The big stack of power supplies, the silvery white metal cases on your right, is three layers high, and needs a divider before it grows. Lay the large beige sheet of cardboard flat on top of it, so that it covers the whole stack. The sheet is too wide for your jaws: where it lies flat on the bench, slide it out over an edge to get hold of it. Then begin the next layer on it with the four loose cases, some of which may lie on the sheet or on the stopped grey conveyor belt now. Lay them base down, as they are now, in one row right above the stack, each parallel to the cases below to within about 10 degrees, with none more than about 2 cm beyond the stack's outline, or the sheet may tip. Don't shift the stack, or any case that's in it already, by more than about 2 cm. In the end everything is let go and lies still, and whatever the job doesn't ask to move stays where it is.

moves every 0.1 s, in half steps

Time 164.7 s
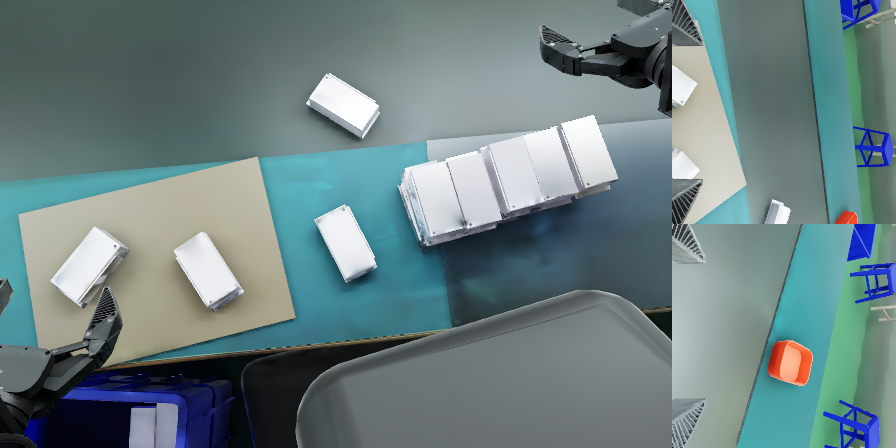C580 R576668353464559572589499546108e604656233 L424665268504558582600503493109e460630143

R479506482495496503495 L496512501496504501500
R461512462493492505495 L491524504489510504500
R447514451491488506490 L489532506487512504494e420486504
R445518448489488506492 L488532508487512504494e417482506
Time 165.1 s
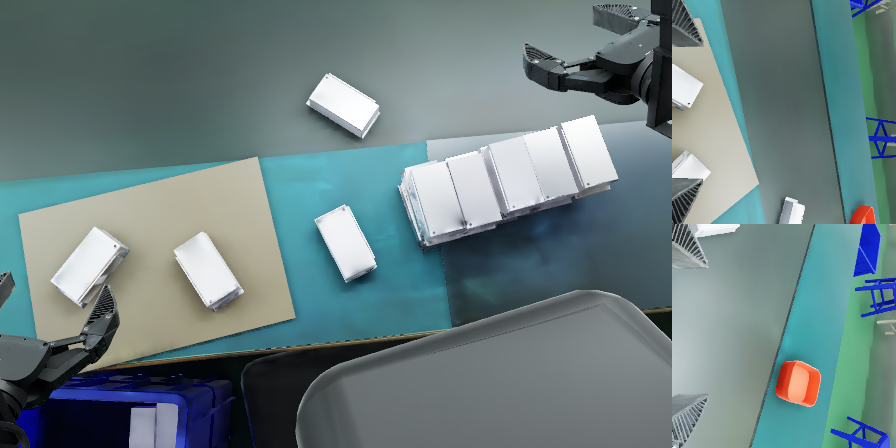C580 R568670346458562566586504550101e603657231 L423669269508563577599504487107e451629144

R445516448489490506489 L487538504485512505492
R443516448491490504493 L489534506485512505495
R443514448491490504490 L489532506487512504495
R444516446489490504493 L489532506487512504500
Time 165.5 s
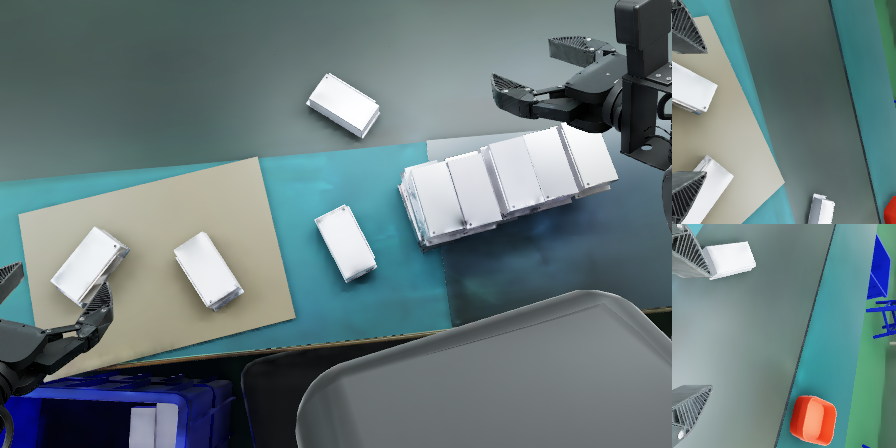C580 R558673335452565559582510556090e602657228 L420676270512571569597505478100e437627147

R445516448491492502494 L489532506487512504495
R445516448492492500500 L491530506489512504500
R444516446490492500500e495502485 L489530506489512504495
R445514450492494500500 L491530504487512504500
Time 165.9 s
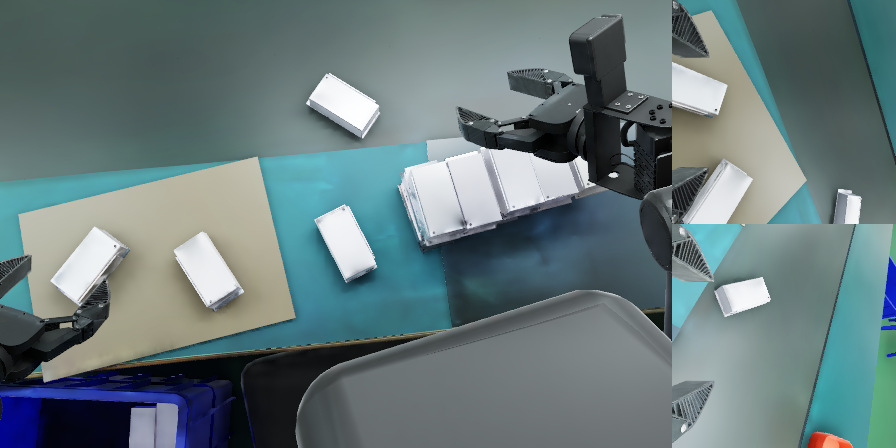C580 R546676325448568553579514559086e600658226 L418683271515577562595506470095e427625152

R451516449491496496500 L489528506487510504500
R449516447489498496500 L491528506489510504500
R459514451489500492500e546482536 L491526504489510504495
R457514451490502490500e527488536 L491526504489510504500
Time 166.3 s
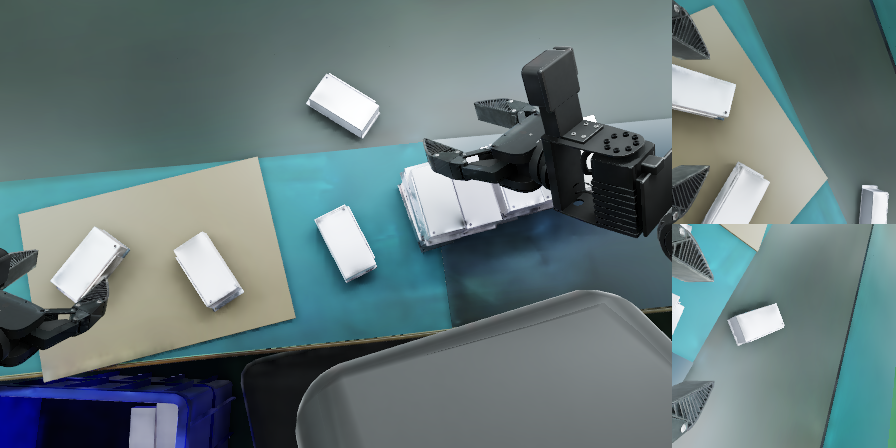C580 R537680316449571548579516560086e604656227 L416688272517582554592505462091e419623158

R448514443490502490500e504498529 L489526504489508504494
R439516437490500490500 L491526504489508502500
R439518439490502490500 L493524505491508502500
R438516445491502492500e469512510 L491522504491508502500
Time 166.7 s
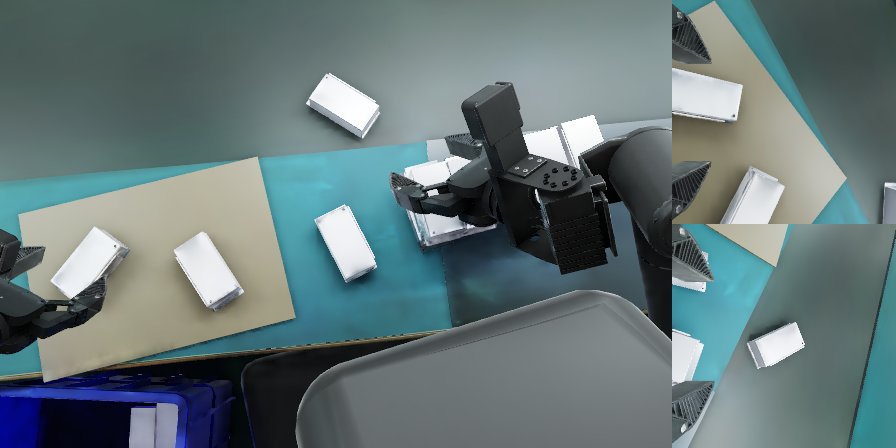C580 R528682307456577546581513557086e600658230 L415692272518586548590505458087e413622162

R441516449491502492500e489504514 L493522503491510502500
R446518446492502490500 L491520504491510504500
R449520449494502489500 L491520504491508504500
R447520451494504491500e483504515 L491520504491506502500
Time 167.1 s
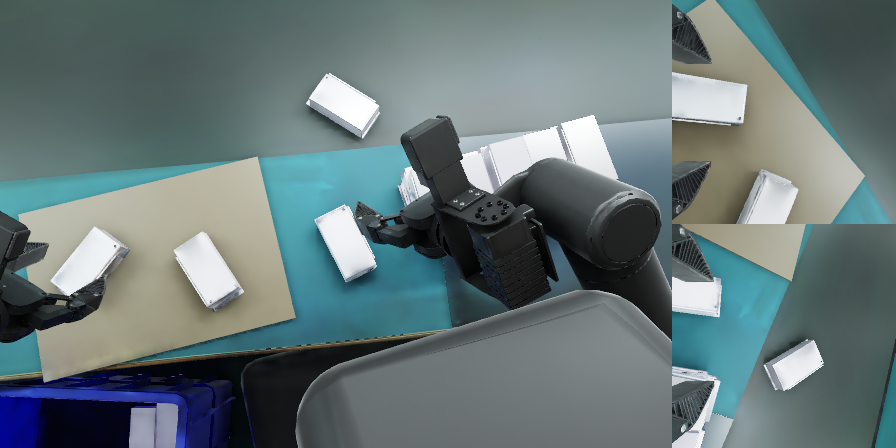C580 R517686296465583544585509552086e595659231 L413697273519589541587504451087e407619169

R452524456494504491500e492502519 L493520503491506502500
R461530460494502489500 L493518503491506502500
R466532467494504491500 L495518503494506501500
R467534471496506491500e531482568 L494518501494506501500
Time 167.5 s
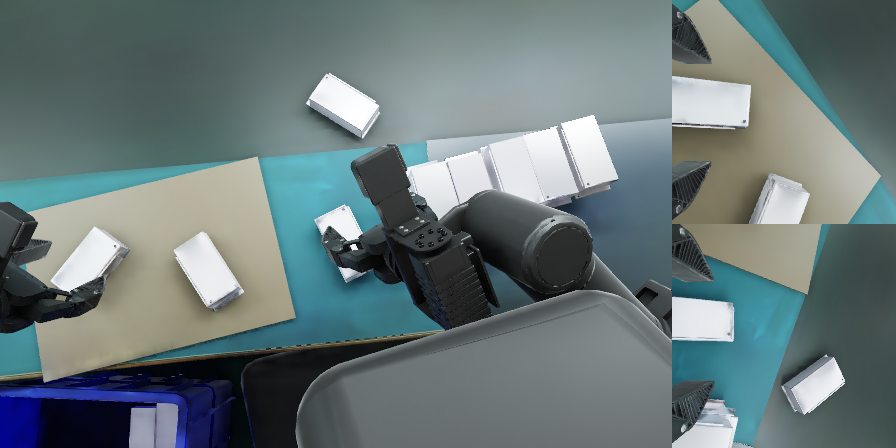C580 R509692289471587541588506547086e595658237 L412701274520591535585502448087e403617174

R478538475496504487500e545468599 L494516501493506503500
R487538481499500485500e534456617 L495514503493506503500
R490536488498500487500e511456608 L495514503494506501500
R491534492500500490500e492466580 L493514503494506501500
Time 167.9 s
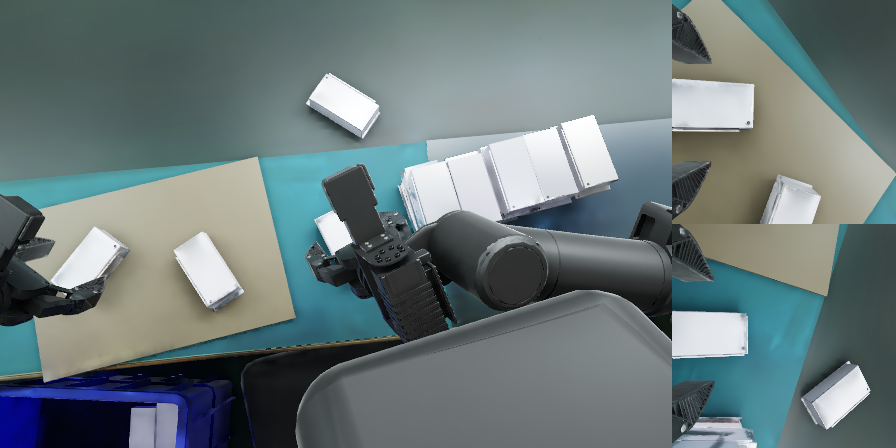C580 R505699285478589539590502544086e601650259 L411704274520593530583501444087e400615178

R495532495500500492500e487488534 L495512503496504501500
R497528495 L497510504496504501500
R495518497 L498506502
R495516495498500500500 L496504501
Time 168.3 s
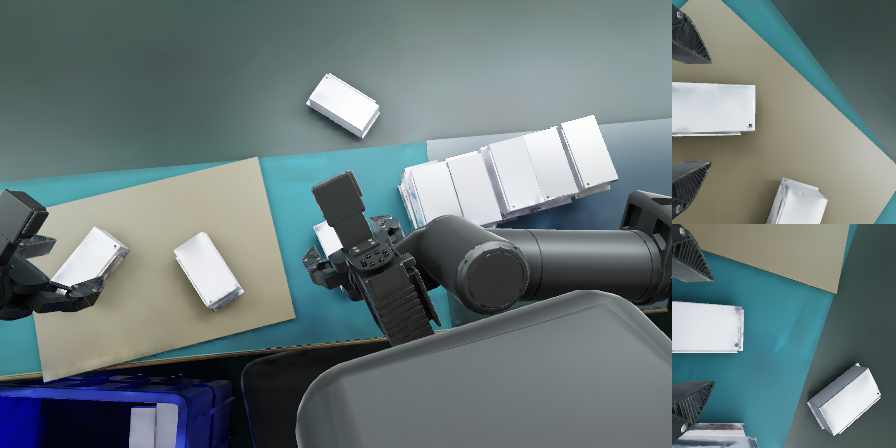C580 R505704284481590539590500544086e599649262 L410706274520594528582500442087e399614181

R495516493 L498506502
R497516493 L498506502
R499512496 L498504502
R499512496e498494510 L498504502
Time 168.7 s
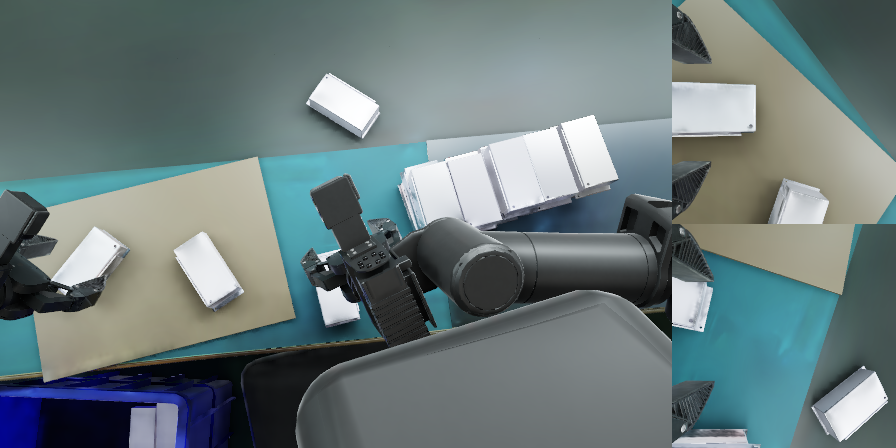C580 R504706284481590539590500544086e599650262 L410707274520594528582499442087e399615181

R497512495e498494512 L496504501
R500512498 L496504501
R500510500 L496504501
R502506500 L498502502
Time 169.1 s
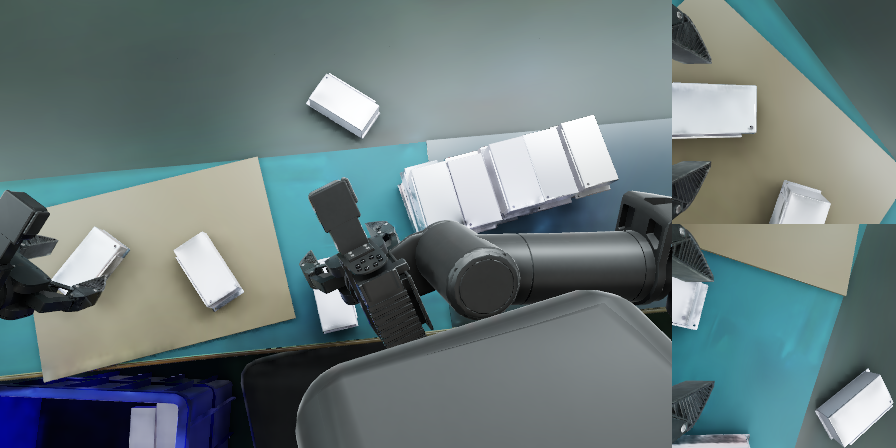C580 R504708283481590538590500544086e598649263 L409708275520594528582499442087e399615182

hold
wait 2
R498502471489508496500 L500510502
R493502444477518491500 L500520502500498500500
R484500429473522493494 L502524502
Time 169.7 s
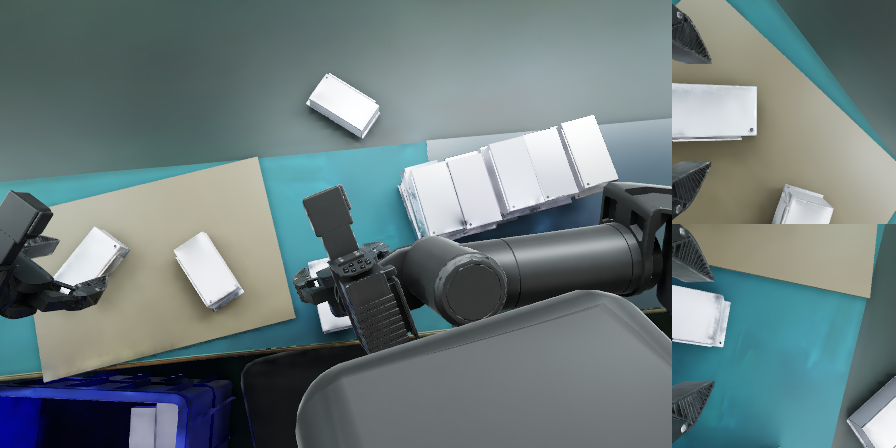C580 R502709276484594530592504538086e595648267 L409709275520594528582500442087e399615182

R499498445478520485494e412398645 L502522502
R505514454479518483495e427442577 L502522502500498500494
R497526467482514488500 L502522500500498500494
R496542481489510496500 L502522500500498500494
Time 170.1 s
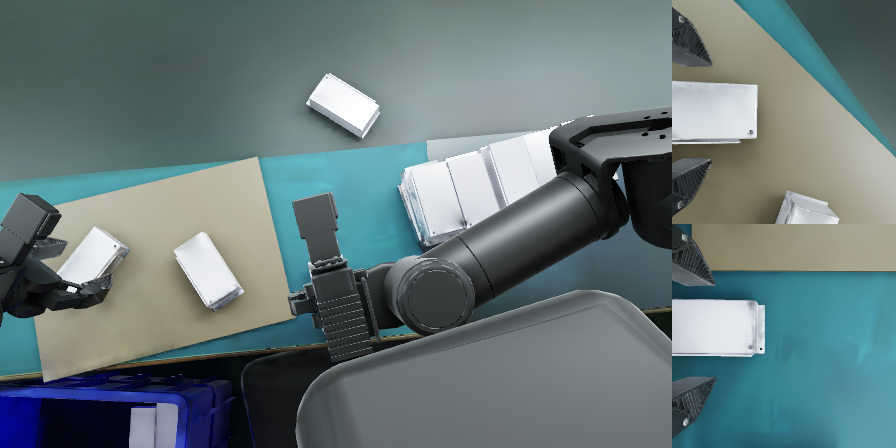C580 R502711266497599515597500524081e582637284 L409714275519594528582500443083e399618183

R496546491 L502520500
R502530498498500498460e485488513 L502512500500500500460
R503510496500498498460e481478523 L502504500500500500460
R499498506502498500466 L502502500500500498466
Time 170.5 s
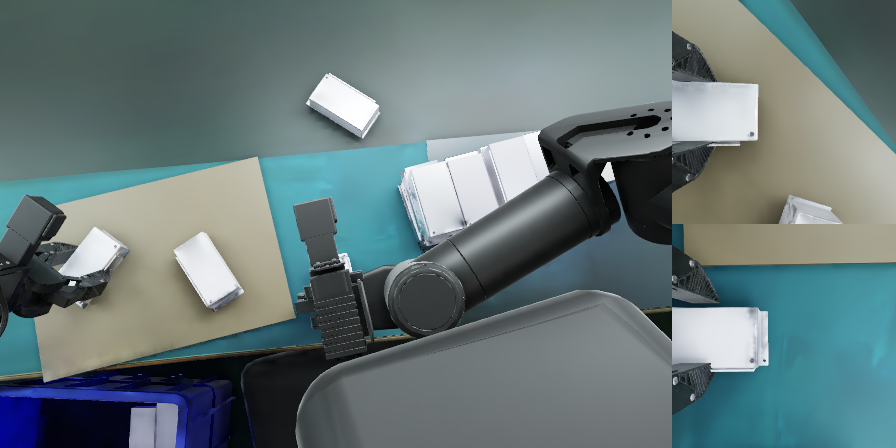C580 R502717265497599514598500522053e579636285 L409716275519594528582500443053e400619184

R500500500500498500485 L502502500500500498485
R498500498500500500487 L500502498500500500486
R500502498500500500487e484480517 L500502498500500500486
R500478500500500500487e483468525 L502486498500500500486
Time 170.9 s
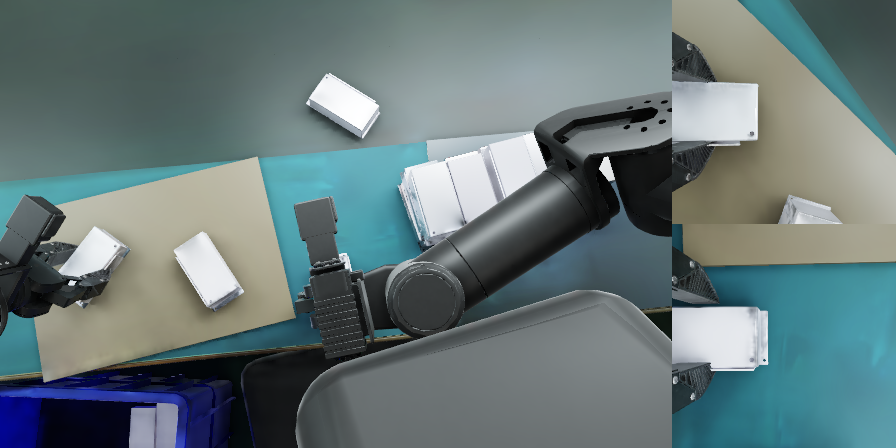C580 R502717265497599513598500522052e578633287 L409716275519594528582500443052e400619183

R500454500 L502468498
R499430506 L502448502
R498420510 L500440502
R497430514e493448533 L500448502
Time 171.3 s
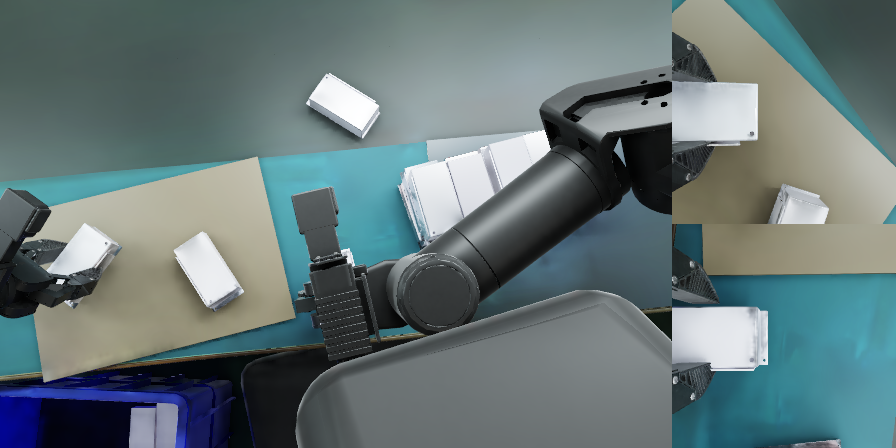C580 R502704265498599513598499522052e578628291 L409707275519594528583500444052e399615182

R498444512e489444533 L502460502
R500468512 L502478500
R499488504 L502492500
hold
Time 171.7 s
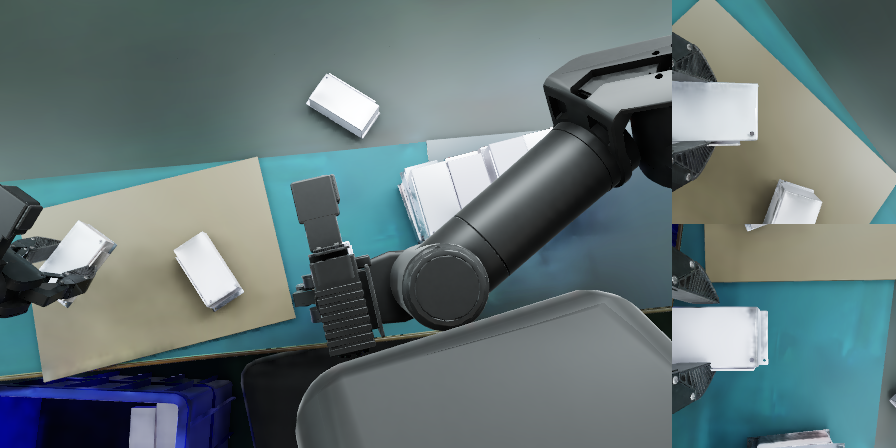C580 R502699267497599514597500522052e577621295 L409703275519594528583500444052e399615182

hold
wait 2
R505478513 L514500523500492500490
R513458529 L525502546500484500490
R514456552 L534500564502480498490
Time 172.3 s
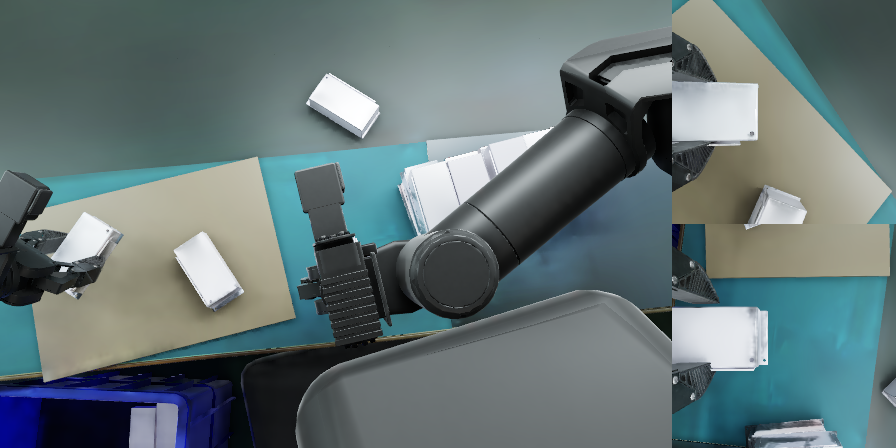C580 R504694270498599513597499523052e580617297 L412704280516594529587500451052e399619187

R520466563e534428525 L535500568502480498490
R523476570e536422524 L535502568502480498490
R527478577 L537500569504480499490
R530486573 L538502567502478498490
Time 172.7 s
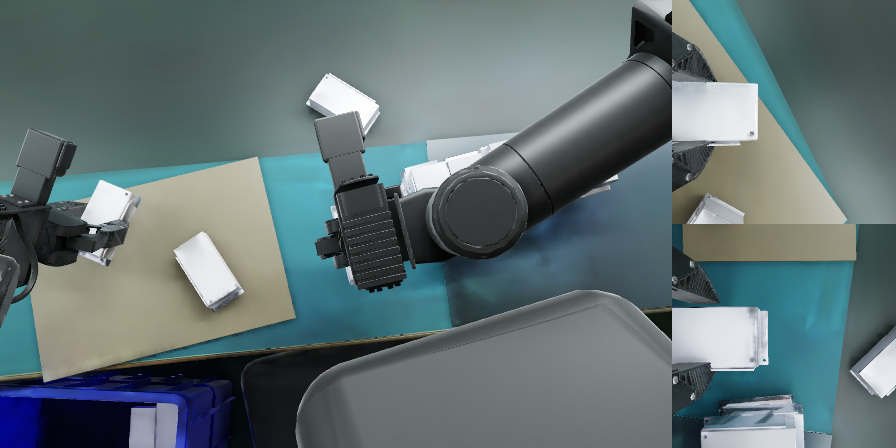C580 R510690282497599513597500523052e588605300 L419705292512594531594500465052e405633199

R528488575 L538502567502478498490
R526488575e534446503 L537502569502478498490
R526488575e530446502 L536502564500478498490
R529488577 L525500566500476500490
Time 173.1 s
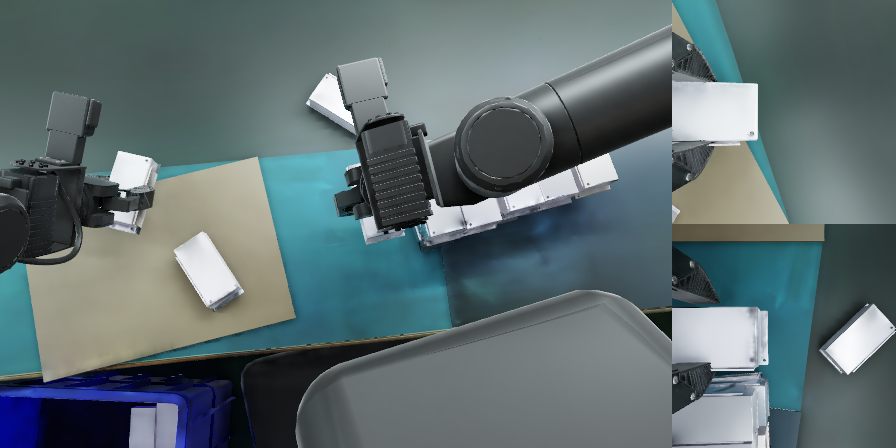C580 R515688295497599513597500523052e596597300 L426706304507594533598500480052e412640213

R530490575 L531502568500478500490
R530492573 L534504564500478500490
R528490573 L536506562500478498490
R528490573 L537506560501478496490
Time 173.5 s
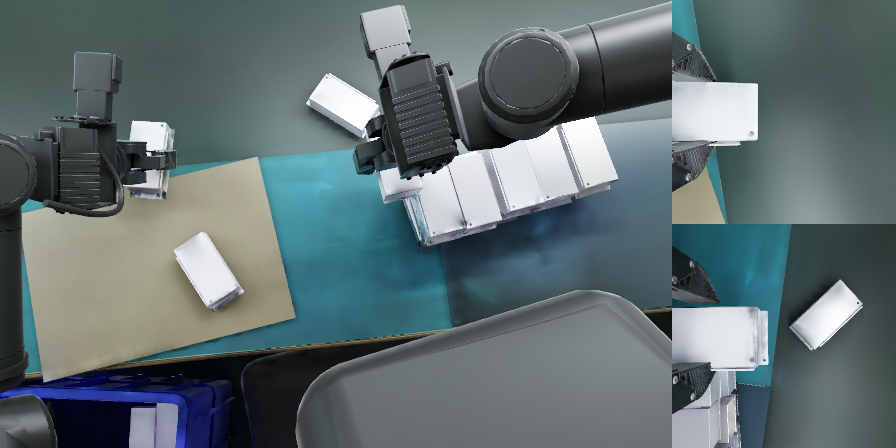C580 R521687309497599513597500523052e601592299 L432708316500594534600501496052e420644226

R528490573502504500490 L537504560500478498490
R528490573 L537504560500478498490e536504552
R529488571 L541504561501480496490e525494548
R529488571 L528516555500480500490
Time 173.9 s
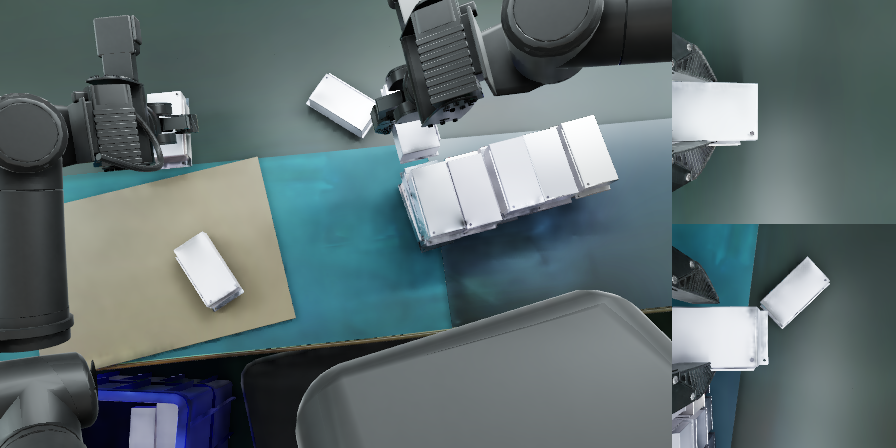C580 R527685322497599513597500523052e604589298 L438709328496594534599500512052e428646235

R528490573 L534524552500480500490
R529492571 L522534531500486500490
R531492571 L513536515e494490509
R529502569e496510501 L502538502e483488503
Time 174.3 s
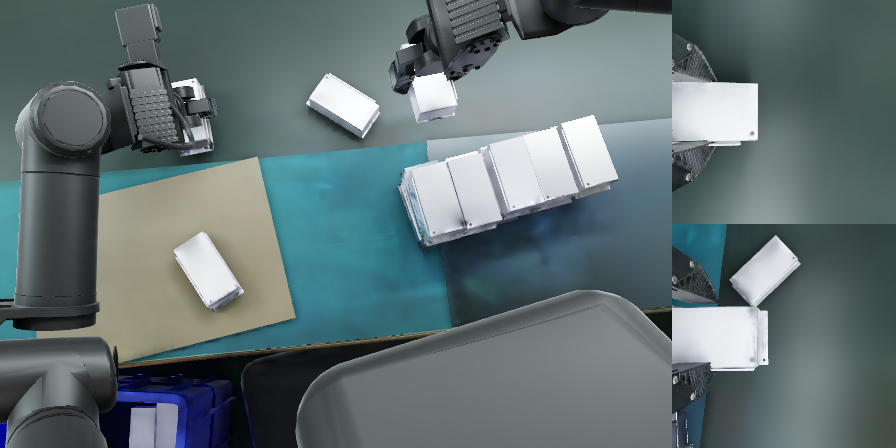C580 R533684336497599514598500522052e604588298 L442716334494594534598499521052e432646239

R527510569e489516504 L496538499
R521530557 L498522500498500502514
R520542555 L498506500498500502510
R516556540498502500490 L500498502500500500508
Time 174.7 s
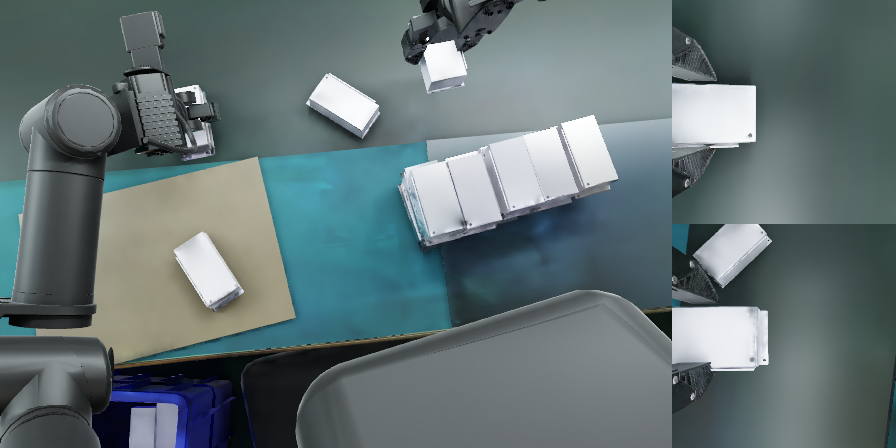C580 R537688347497599514598500522052e601590299 L442719334493594533598500521060e431645240

R515566527
R511572516 L504474499
R510574512 L502444498
R509574508 L506438483502496498500e489502484
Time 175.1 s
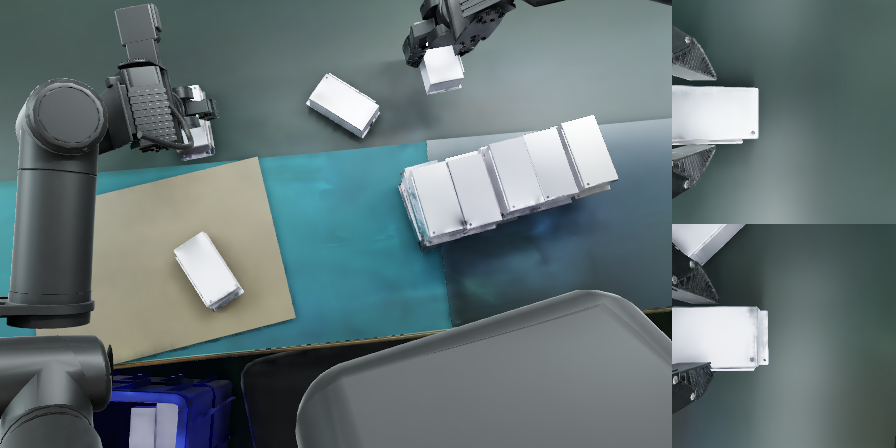C580 R539703352497599514598500521052e595597300 L442712333493594533598500521061e431646239

R507576507e476550497 L509446465502490500500e489512465
R505566505e478546496 L508478440500488502507
R500554502 L513496433500488500507
R499542504 L513506425500488500512
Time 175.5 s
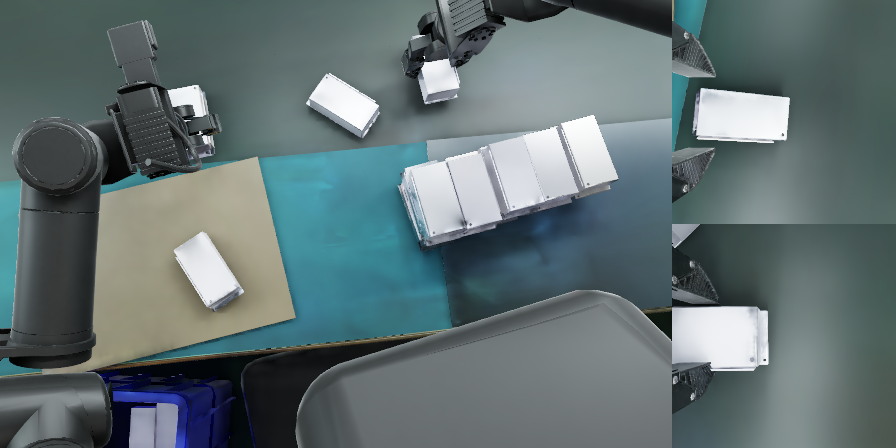C580 R540715354497599513598500521052e590605300 L444707322489594533596501529068e430650228

R503540505 L513504425500488498509
R504526501500502500514 L513504425498488498512e486512426
R502510498500502500511 L513504427498488500508e482504429
R500502500500500500508 L512504429500490502510
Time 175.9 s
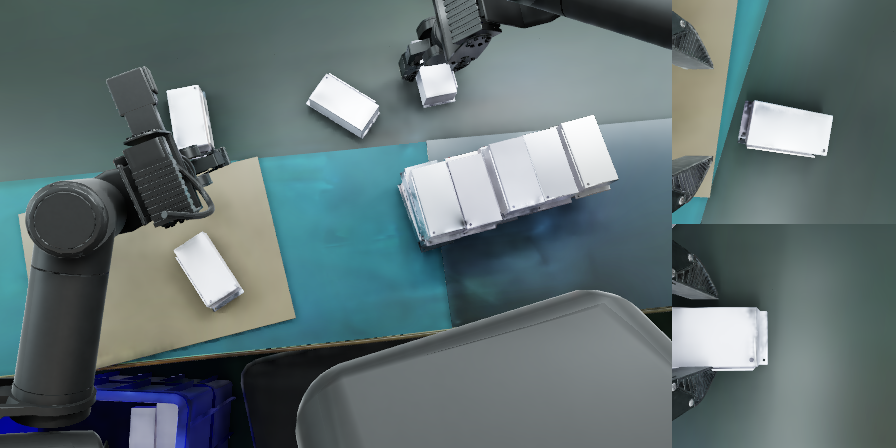C580 R540719355497599514598500521061e588607300 L447707308487594532592500538080e429653214

L516504432500490500507
R500484498 L511504435500488500505
R498468498 L510502439500490500500e483492443
R497448504506500501500 L511502443498490500500e476484448
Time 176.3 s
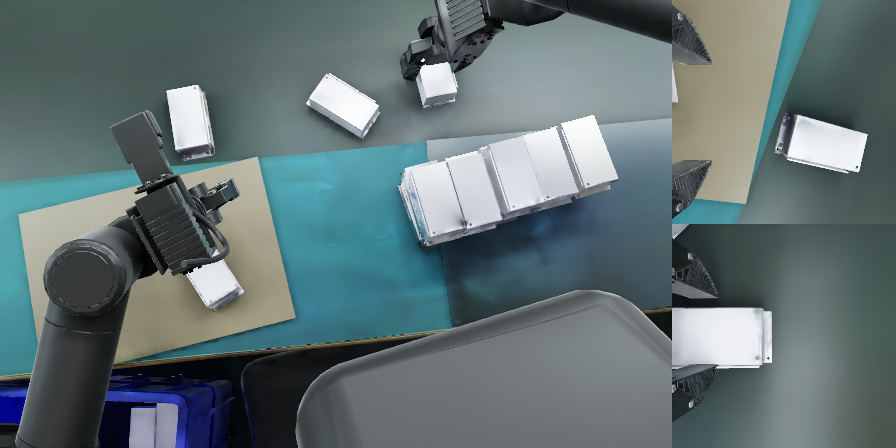C580 R541715354498599514598499521061e591605299 L449707295485594531589500546086e429653202

R497438505509500504500 L509502445498492502500
R498436500515498505500 L513504447498494500500
R502438498521496506500 L510504451500494500500
R504442491523494509509e580492469 L507502456500492500500e488486459
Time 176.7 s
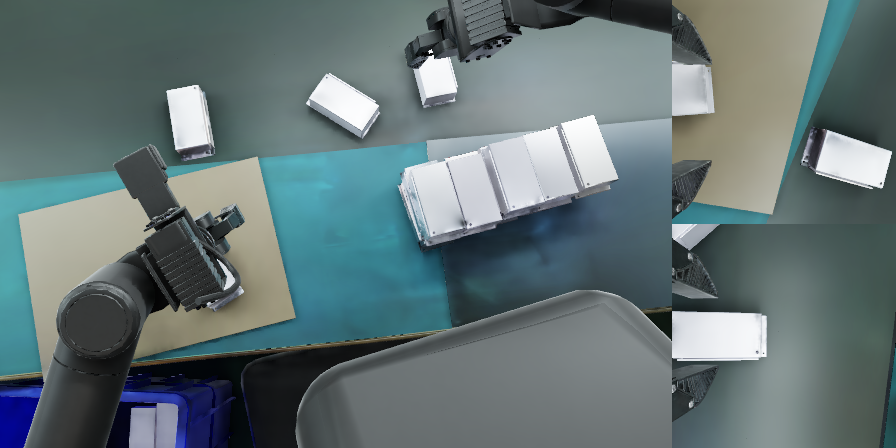C580 R541703354494596526597500523062e603600297 L451707286483594530586500551086e428652193

R508442489523496507509e577498464 L509502457500492500500e483482464
R510448480521498506513 L508502461
R511454478519496506509 L509502465498496500500
R509470484513496505505 L504500478
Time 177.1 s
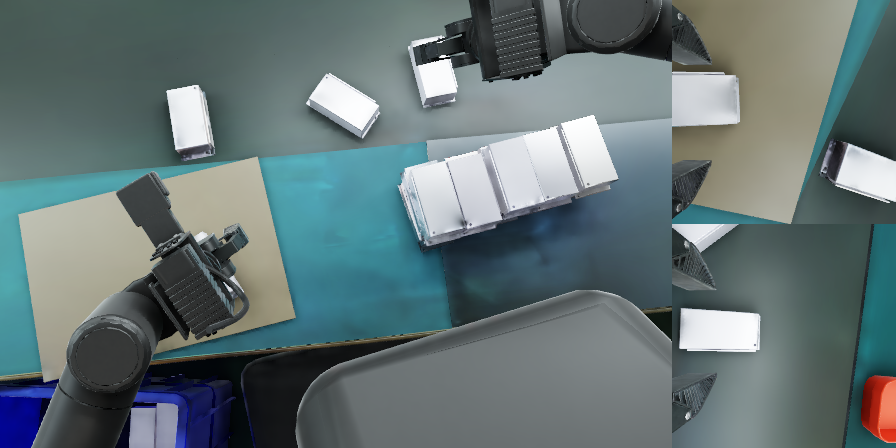C580 R543693351490591540597500525075e616599290 L452708279482594529584500554086e426649187

R507476487511498504508 L503500486
R509476487511498504507 L503500486e485488491
R509476487509498504505 L503500486500498500500e481484492
R508480491508500502500 L502500488
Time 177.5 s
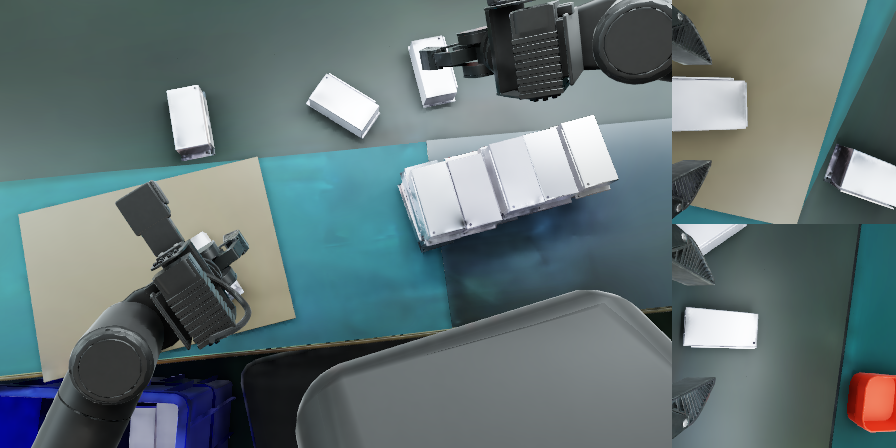C580 R545689349487588547597500526082e622598286 L453708276481594528584500555086e424648185

R505486495506500501500 L504500493
R503490495506498501500 L502500492
R503490495 L502500492
R504492493504500503500 L502500492e482486498
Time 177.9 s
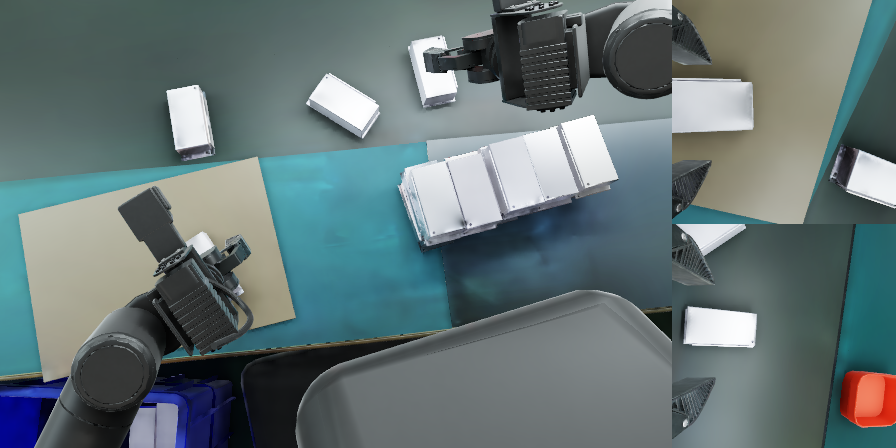C580 R546687348486586550596500527082e624598284 L453708275481594528583500555086e424647184

R505490497506500501500 L499500494e479486502
R503490495 L501500494
R503492495504500501500 L503500495
R502494498 L501500494
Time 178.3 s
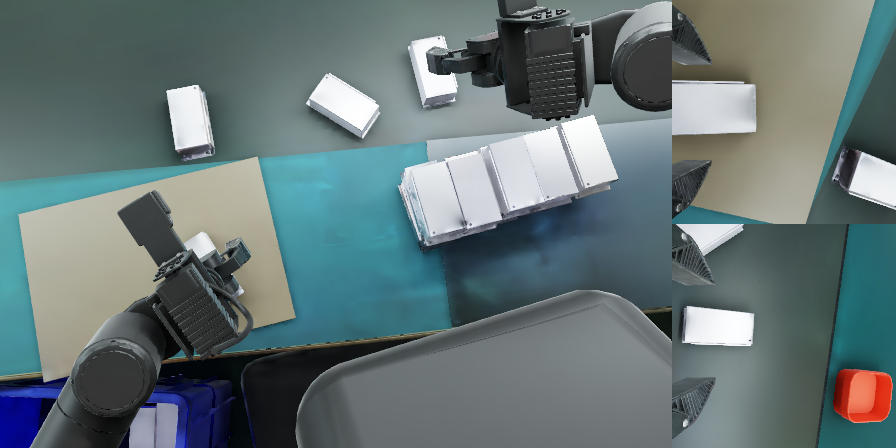C580 R546685347486584552596500527082e626598282 L453708274481594528584500555086e421645184

L500500498
Le489494504
Le489494504
hold
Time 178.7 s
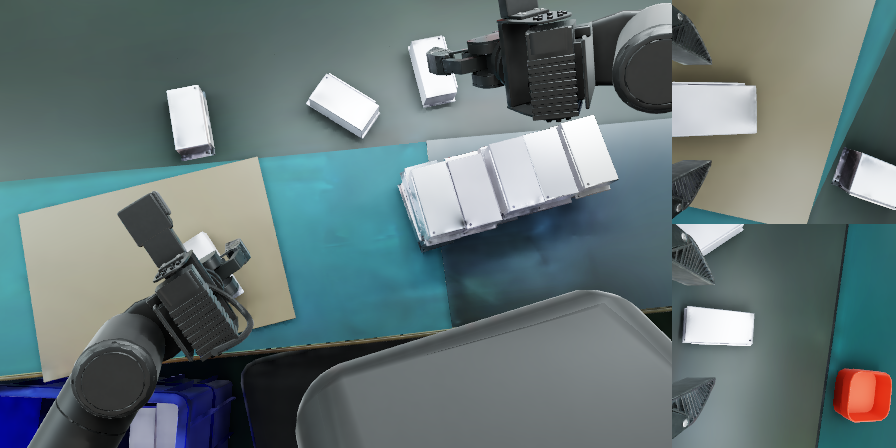C580 R546685347486584552596500527082e626598282 L453708274481594528584501555086e420645184

hold
hold
Re507526487
Re509554477
Re506568471
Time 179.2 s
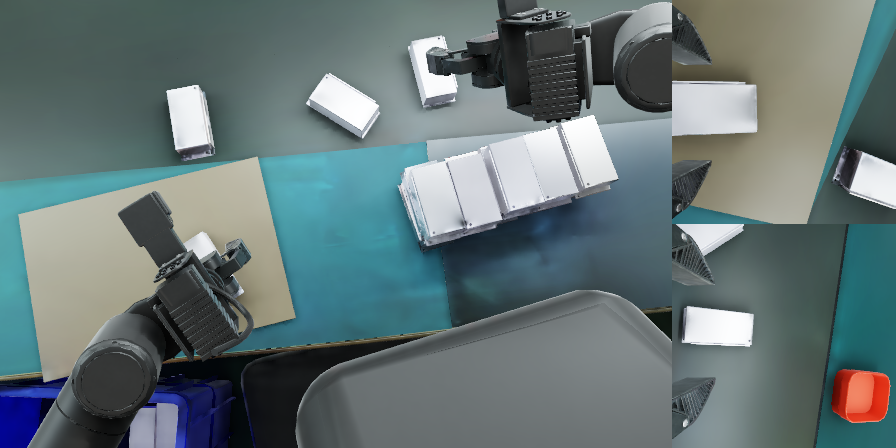C580 R546684347485584553596500527082e627604280 L453708274481594528584500555086e420644185

R502504498e502572468
R507508497e497576465
R515512495e493582462
R522514494e488590457
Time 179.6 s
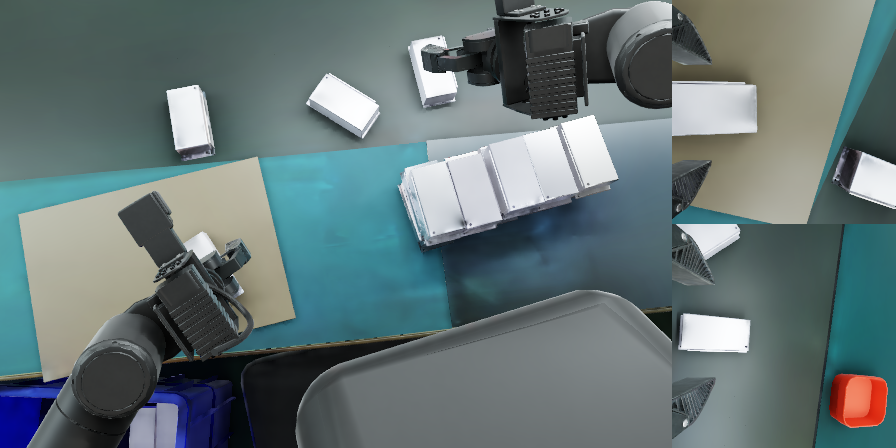C580 R544684347484583553596501528082e626613277 L453708274481594528584500555086e420644185

R521510496e480604449
R518506500e471616443
R524508501e460628437
R531510500e451640429
